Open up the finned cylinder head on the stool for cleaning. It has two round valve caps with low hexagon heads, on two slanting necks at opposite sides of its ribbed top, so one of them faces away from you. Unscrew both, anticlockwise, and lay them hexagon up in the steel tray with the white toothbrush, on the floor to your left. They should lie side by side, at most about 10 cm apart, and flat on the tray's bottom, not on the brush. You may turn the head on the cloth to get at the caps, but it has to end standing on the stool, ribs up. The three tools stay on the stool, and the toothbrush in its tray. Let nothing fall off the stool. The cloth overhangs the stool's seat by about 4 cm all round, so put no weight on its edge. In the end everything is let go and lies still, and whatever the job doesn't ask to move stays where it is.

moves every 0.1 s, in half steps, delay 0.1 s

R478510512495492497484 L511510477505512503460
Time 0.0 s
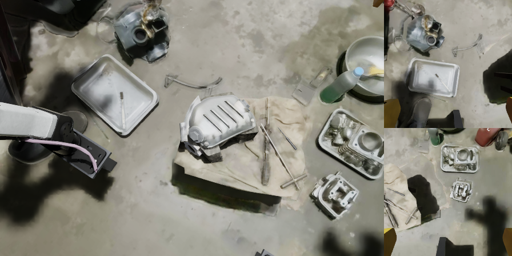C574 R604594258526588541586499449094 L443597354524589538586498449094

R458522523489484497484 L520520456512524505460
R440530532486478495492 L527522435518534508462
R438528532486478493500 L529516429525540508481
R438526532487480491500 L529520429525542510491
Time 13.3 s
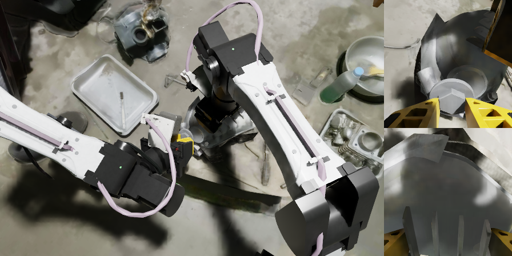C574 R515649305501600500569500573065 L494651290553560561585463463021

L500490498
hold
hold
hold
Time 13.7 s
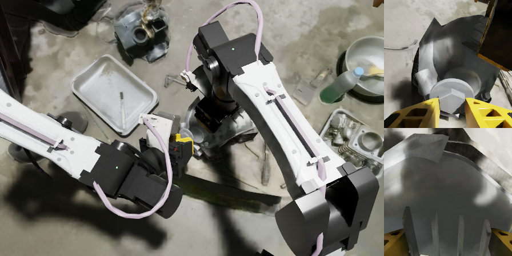C574 R515649305501600500569500573065 L494649290554558561584461463021

hold
L472498511498502507490
L446492522494502510490
L431492530490504511490
L432498532486504512490
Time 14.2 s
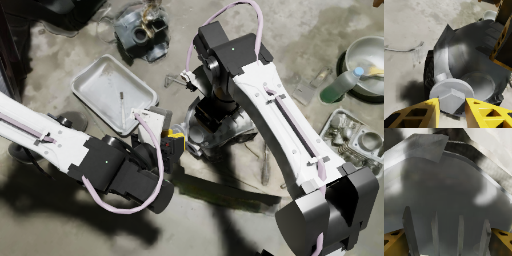C574 R515649305501600500569500573065 L487647293552560561585463463021

L433506529487506516490
R500498500500496500490 L434514533488508519490
R500498500500490500490 L435520535488508519490
R500496500500486500490 L433524537489510521490
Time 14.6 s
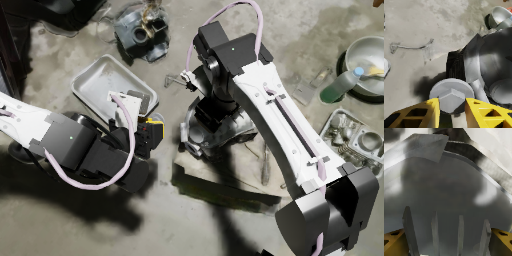C574 R515649305501600500569500573065 L474646300549565557587465465021

R498496500500474500490 L433530537489512521490
R498496499500464500490 L435534537487514524490
R498498499500456500490 L437536535487516524490
R494498501501452504490 L440538534487520524490
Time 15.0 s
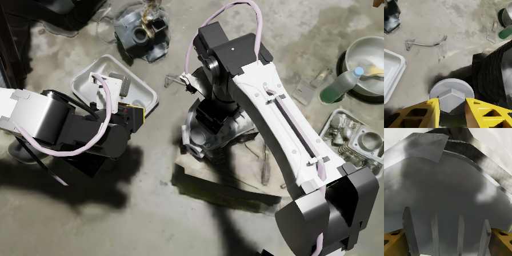C574 R516649304502600498564500577065 L464649308546570555589467468021

R492498502501450504490 L444544531488524526490
R490498502501446506490 L447546528488528526490
R488498503501444506490 L453550524486532524490
R486498501501442506490 L458552521485536522490
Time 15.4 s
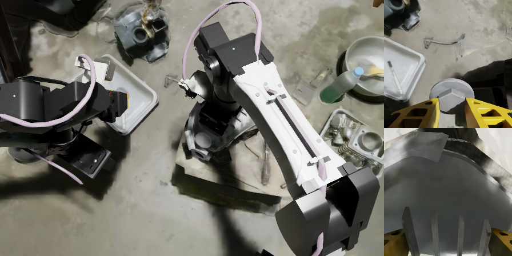C574 R517649304504600498551500586065 L450655319535577553593475474021

R484498500502442508490 L466550519484542518490
R482498501502442508490 L476548518485546514490
R481498499502440508490 L483548521486548510490
R479498497500440508490 L485552520484548508490
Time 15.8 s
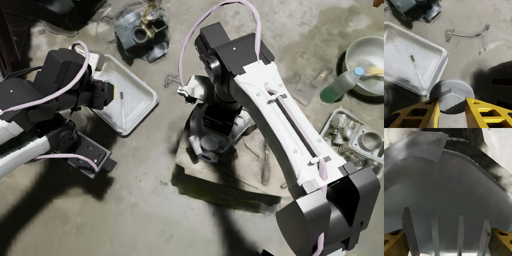C574 R518649304505600499535500594065 L439663327526584547595485474021

R479498497501440510490 L486552524485544506490
R478498495501440510490 L486552526489540505490
R476498494501440510490 L485554529490536502490
R475498492499440511490 L481556530490532502490
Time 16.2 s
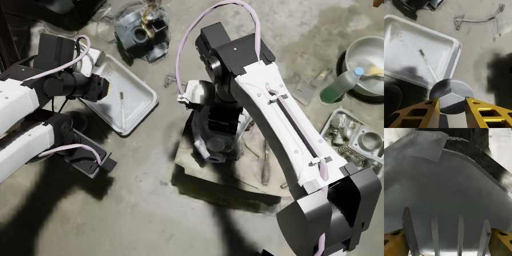C574 R518649304506600499517500599065 L432673334524590537593490466021

R475498492499438511490 L479558532490528502490
R475498492499440511490 L480556536492526502490
R472498488497440511490 L480552544494524501490
R472498488497440511490 L479548555497522503490
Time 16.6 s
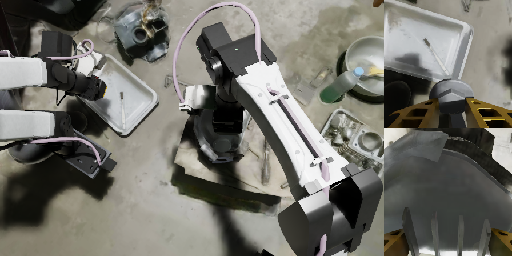C574 R519649305506600501498500600065 L426686336520595524591491460021

R472498486497440511490 L479548563499520502490
R471498485497440511490 L476554562499516502490
R473498482495438512490 L473560558499514504490
R472498480494438510490 L472562554498514507490
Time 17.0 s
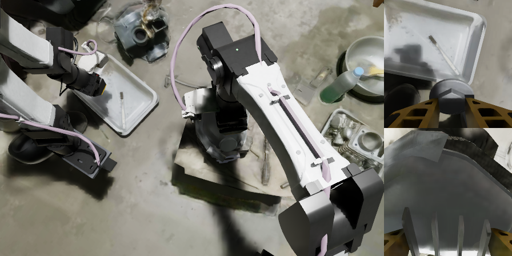C574 R519649305506600502480500598065 L421696343517597519589493455021

R472498480494438510490 L471566551496514507490
R472498478494440510490 L471570551496514507490
R473498476492440510490 L471572549498512507490
R473498476492440510490 L474574546498512507490
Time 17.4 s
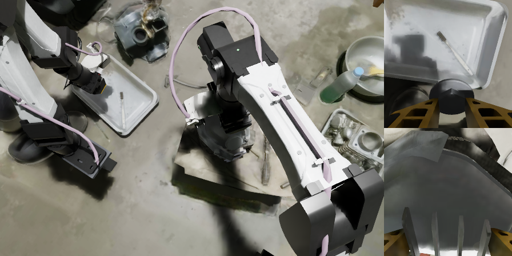C574 R519649306506600503464500593065 L417706348513598513587495451021

R475498475492440508490 L475578541496512507490
R475498473492440508490 L477580539495510505490
R477498473492440508490 L476582537495510505490
R479498472492440508490 L478584534493510506490
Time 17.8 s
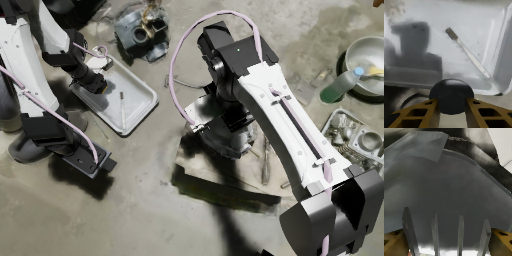C574 R518649306505600503445500583065 L413720353507600506585497447021

R478498470491442506490 L479584532493510506490
R481498472493446506490 L480586528493510506490
R482498476495450505490 L483590521491510506490
R482498478495452505490 L485590516491510506490
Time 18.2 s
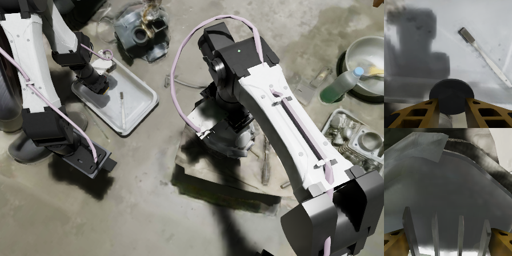C574 R518649305503600502433501574065 L410732357502600502583499444021

R483498484497460503490 L487590514495508503490
R483498484497468503490 L486584512
R483498484497472503490 L490574509
R484498485497476503490 L494562508500502494490
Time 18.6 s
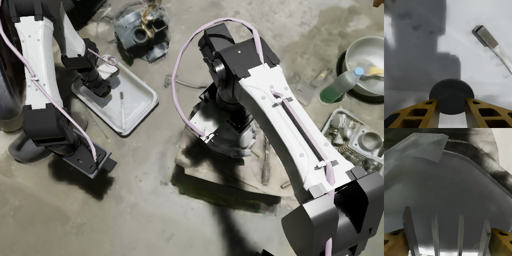C574 R518649304503600501426501568065 L408747358498600497581500442021

R484498485497478503490 L496554509502502493490
R484498485497480503490 L498548509502502493490
R484498485497482503490 L500542506502502493490
R486498485497484503490 L500534506502502493490
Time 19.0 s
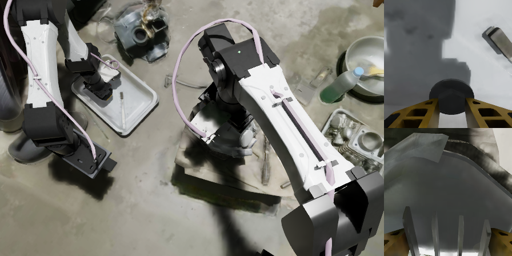C574 R518649304502600501424501565065 L407753359498600497581500441021

R486498487497486503490 L501532504502500493490
R487498489499486502490 L501530504504500493490
R489498488499488502490 L502532501502500493490
R489498488499490502490 L502532501502500493490
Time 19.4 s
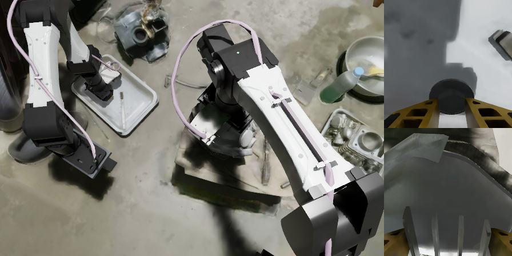C574 R517649304503600501423501563065 L406756359498600497581500441021

R489498490499490502490 L502528501502500493490
R490498494499490504490 L502522501502500493490
R490498494499492504490 L502516501502500493490
R492498494499492504490 L501514504502500493490
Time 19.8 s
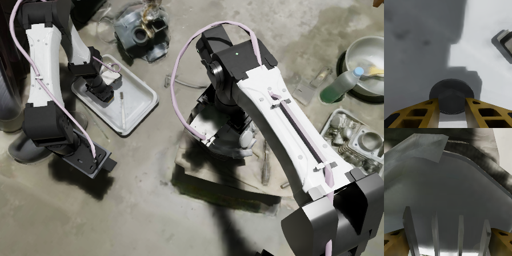C574 R517649303503600501422502563065 L407758359498600497581500441021

R492498494499492504490 L503514503502500493490
R490498494499492504490 L503514503502500493490
R490498494499492502490 L502512501503502495490
R490498494499492502490 L504508499
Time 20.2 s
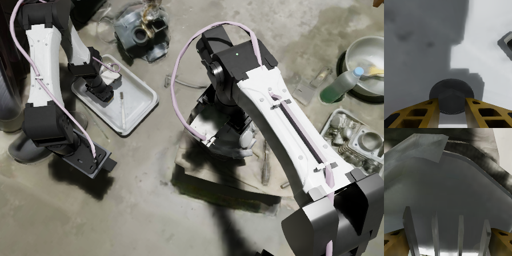C574 R517649303503600501422502563065 L406759359498600498581501442021

R491498496499492502490 L506504500
R491498496499492502490 L507500502
R491498496499494504490 L505500503
R491498496499494504490
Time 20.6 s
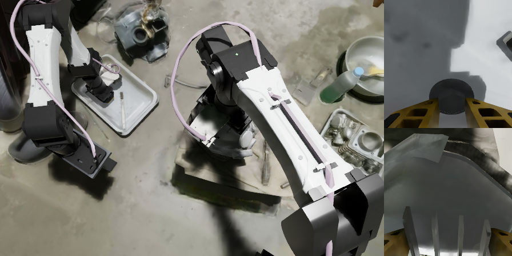C574 R517649303503600501422502562065 L406760359499600498581499441021

R493498496499494502490
R493498496499494502490
R493498496499494504490
R493498496499494504490 L500500500500500500518
R493498496499494502490 L500500500500500500518
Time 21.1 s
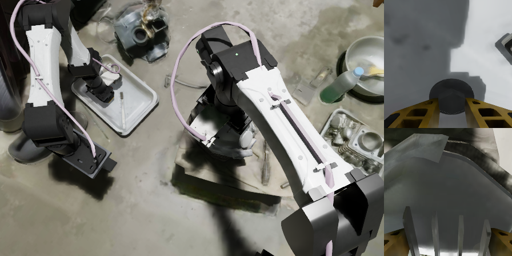C574 R517649303503600501422502562065 L407760360500600498581499441023

R493498496499494502490 L500500500500500500514
R493498496499494504490
R493498496499494504490
R493498496499494502490
R493498496499494502490 L499498504
R493498496499494504490 L498494509
R493498496499494504490 L498476515
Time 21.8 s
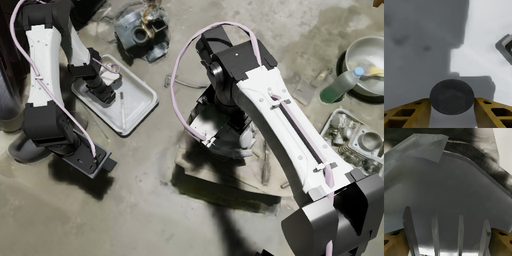C574 R517649303503600501422502562065 L406760360500600499581500441037

R493498496499494502490 L497456519
R493498496499494502490 L501418518495508495500
R493498496499494502490 L502384526493516489500
R493498496499494504490 L513358528493524481500
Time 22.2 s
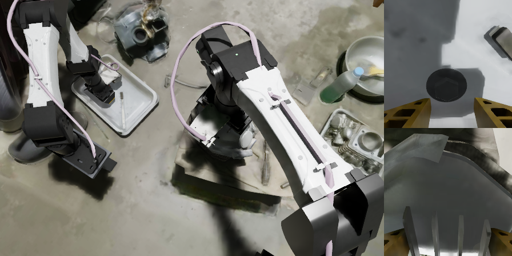C574 R517649303503600501422502562065 L407752359502600491579493439037

R493498496499494504490 L522348523494530477500
R493498496499494502490 L535348510493534473500
R493498496499494502490 L544350501493536473500
R493498496499494504490 L552354495493536471500
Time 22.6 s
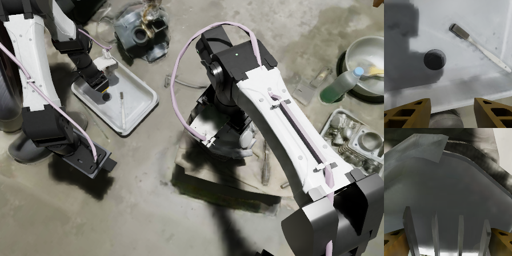C574 R517649303503600501422502562065 L410728359513597481568478430037

R493498496499494504490 L560356493494536468500
R493498496499494502490 L572360490496536466500
R493498496499494502490 L579362486496536466500
R493498496499494504490 L584364483497534466500
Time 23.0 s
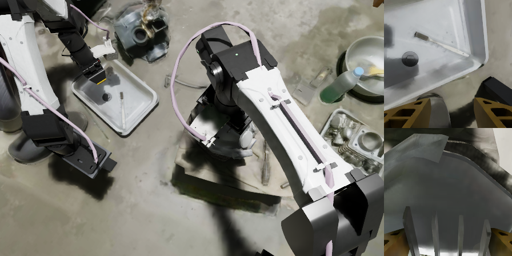C574 R517649303503600501422502562065 L419706355524592469551461423037

R493498496499494504490 L586368482499534463500
R493498496499494502490 L591370483502532460500
R493498496499494502490 L595372484502530460500
R493498496499494504490 L599378485504528460500
